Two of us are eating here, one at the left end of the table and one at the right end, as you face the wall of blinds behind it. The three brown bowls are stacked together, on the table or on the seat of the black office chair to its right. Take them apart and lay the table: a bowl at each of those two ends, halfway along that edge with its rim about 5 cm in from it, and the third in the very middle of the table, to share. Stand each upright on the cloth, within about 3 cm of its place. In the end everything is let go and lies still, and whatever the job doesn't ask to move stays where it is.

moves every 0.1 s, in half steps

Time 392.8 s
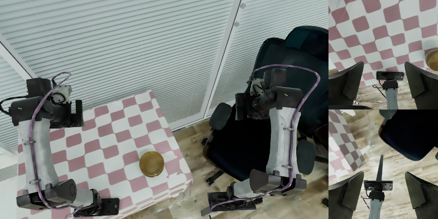C557 R589669349497589546600501505087 L409667338497589545600499507087

L520514491496500497460
L541528483492498493460
L578550467484496488468
L602554454483492486491
L620558444484490483495
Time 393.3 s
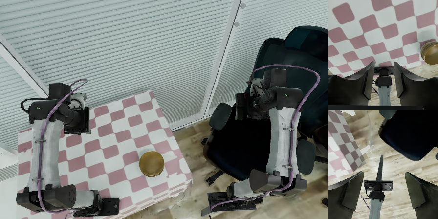C557 R589669349497589546600501505087 L422678333504594533600494504040

L623562442483484482500
L624566444481480481500
L624570447481478481500
L625572449480478479500
L627570449480476479500
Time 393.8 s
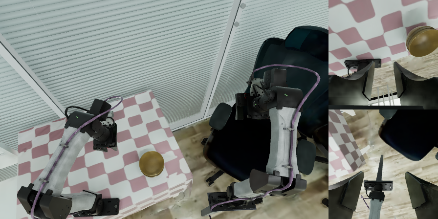C557 R589669349497589546600501505087 L448695321511598515599488508040

L627566454480476476500
L630562455480478475500
L612552462480480475500
L596542471481482478500
L562522485486484483500
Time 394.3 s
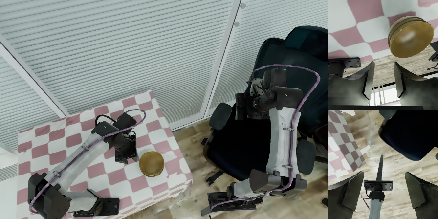C557 R589669349497589546600501505087 L467708313519598506597481517040

L537508489491488487500
L520498491493492490500
L512498489493494492500
L509498486493496495500
L508498485493498495500
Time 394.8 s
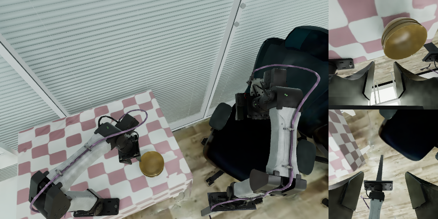C557 R589669349497589546600501505087 L470708314522597506595477521040

L507498487494500497500
L503498489
L500498491
L499500494
L498500496
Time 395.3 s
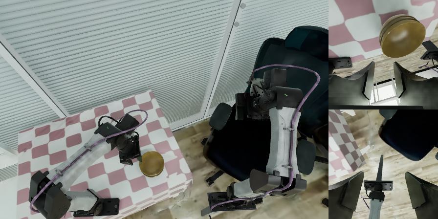C557 R589669349497589546600501505087 L471708313524597505595476522040

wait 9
L503518496
L506536494
L512552496
L519556506505498497500
L524548519511496494500
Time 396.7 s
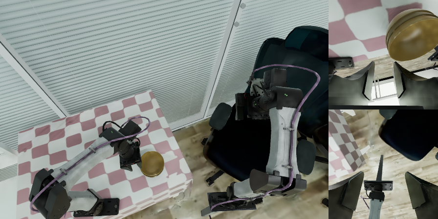C557 R589669349497589546600501505087 L471716308521598499596480521040

L523544526511496494500
L521532530511496494500
L518524529511496494500
L515516524509498495487
L513510520507498496487
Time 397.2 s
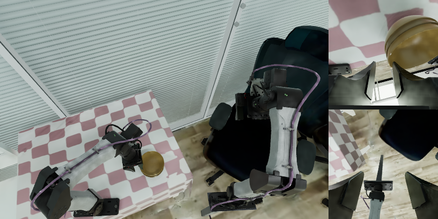C557 R589669349497589546600501505087 L472721309522597501595478522032

L513506520508498498492
L510506518506498499500
L510506518506498499500
L508506519506498499500
L506504515506498499472
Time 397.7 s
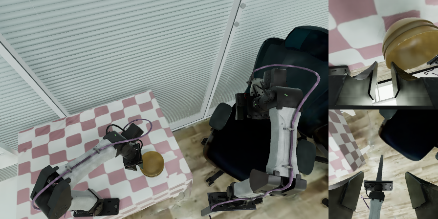C557 R589669349497589546600501505087 L473721310523597502595477521021

L504502512504498500472
L499502507503498501486
hold
hold
hold
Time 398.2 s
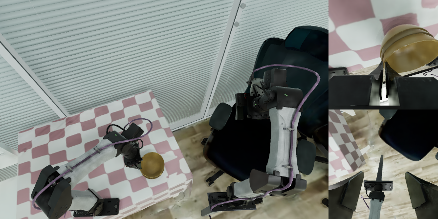C557 R589669349497589546600501505087 L474722311524597504595476522003

L498474501
L500448500
L501418502
L501394502
L497420495
L490452485
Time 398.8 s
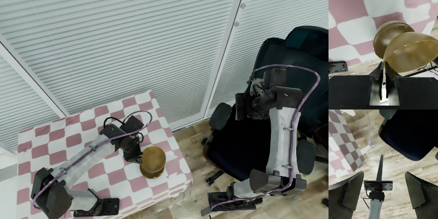C557 R589669349497589546600501505087 L475710314525597507594474521003

L485478481495500503497
L490482485
L493480490
L495480491
L497480495
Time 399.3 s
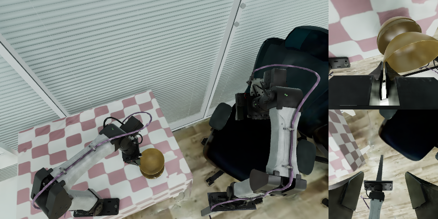C557 R589669349497589546600501505087 L474710312522597503595478522003

L499482498
L501484502
L503490501
L503496501
hold
